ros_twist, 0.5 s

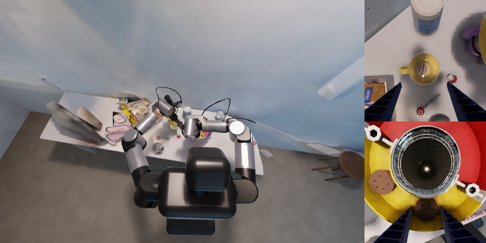R 383 -9 161, 22 -15 -96, -55 -83 0, 48. L 513 143 168, 20 -20 -96, -69 -72 0, 79. Camera -1 53 1270, 40 2 -92, 2 -100 -1

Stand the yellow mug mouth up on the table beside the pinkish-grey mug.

right_twist: {linear: {x: 0.016, y: -0.031, z: 0.129}, angular: {x: 0.44, y: 0.08, z: -0.17}}
right_gripper: {position: 0.049}
left_twist: {linear: {x: -0.006, y: -0.008, z: -0.004}, angular: {x: 0.00, y: 0.01, z: 1.03}}
left_gripper: {position: 0.103}
